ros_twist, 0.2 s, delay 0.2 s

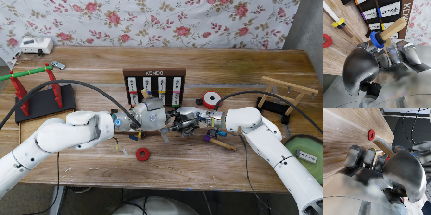R 462 -35 138, -33 94 1, -76 -28 59, 24, tips 31 -142 244, 31 -176 244, 29 -143 144, 51 -138 138, 63 -148 117. L 480 -14 173, 66 -2 -75, 27 -92 27, 11, tips -39 158 226, -39 179 226, -14 157 133, 6 160 130, 24 168 117. Camera 32 -28 877, 57 0 -82, -1 -100 0

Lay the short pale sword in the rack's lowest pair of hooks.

right_twist: {linear: {x: 0.000, y: 0.000, z: 0.000}, angular: {x: 0.00, y: 0.00, z: 0.00}}
right_gripper: {position: 0.042}
right_thumb: {thumb_x: -0.015, thumb_y: 0.036, thumb_z: 0.015}
right_index: {index_x: -0.009, index_y: -0.035, index_z: 0.012}
right_middle: {middle_x: 0.000, middle_y: 0.000, middle_z: 0.000}
right_ring: {ring_x: 0.000, ring_y: 0.000, ring_z: 0.000}
right_little: {little_x: 0.000, little_y: 0.000, little_z: 0.000}
left_twist: {linear: {x: -0.001, y: 0.001, z: -0.005}, angular: {x: 0.00, y: 0.00, z: 0.00}}
left_gripper: {position: 0.000}
left_thumb: {thumb_x: 0.000, thumb_y: 0.000, thumb_z: 0.000}
left_index: {index_x: 0.000, index_y: 0.000, index_z: 0.000}
left_middle: {middle_x: 0.000, middle_y: 0.000, middle_z: 0.000}
left_ring: {ring_x: 0.000, ring_y: 0.000, ring_z: 0.000}
left_little: {little_x: 0.000, little_y: 0.000, little_z: 0.000}
